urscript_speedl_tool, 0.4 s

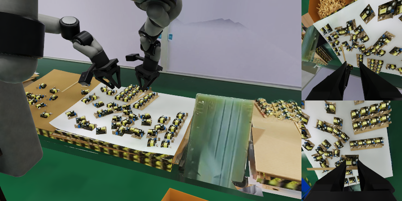R -26 406 857, -23 96 14, 60 3 80, 29. L -132 366 780, 42 91 0, -75 35 57, 33. Camera 522, 0 48 88, 100 0 0

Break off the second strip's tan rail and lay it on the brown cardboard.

speedl(in_tool([-0.016, 0.008, 0.002, -0.09, -0.20, 0.21]), a=5) # right
rq_move(255) # right
speedl(in_tool([0.010, -0.043, 0.046, -0.40, 0.02, 0.21]), a=5) # left
rq_move(158) # left
